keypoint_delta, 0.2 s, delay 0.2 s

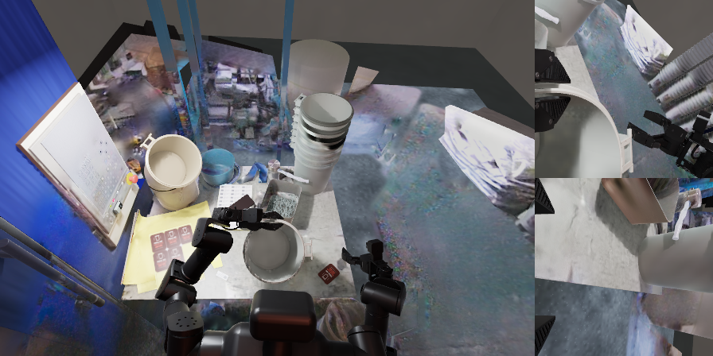R 412 1118 537, -18 60 78, 98 0 22, 108. L 68 934 550, 79 54 28, -3 49 -87, 16. Camera 1256, 2 77 64, 100 -2 0

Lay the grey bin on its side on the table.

L525492457496497515502505481
